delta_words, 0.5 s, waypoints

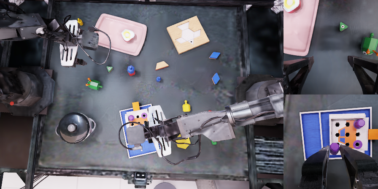R 19 622 -38, -43 89 -12, -19 4 98, 16. L -214 618 255, 26 97 4, -7 6 -100, 69. Camera 708, 0 99 15, 100 0 0

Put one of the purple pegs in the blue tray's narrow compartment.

R right 4 down 19 near 46 tipaway 6 ccw 2 tipright 23 close 15 L right 0
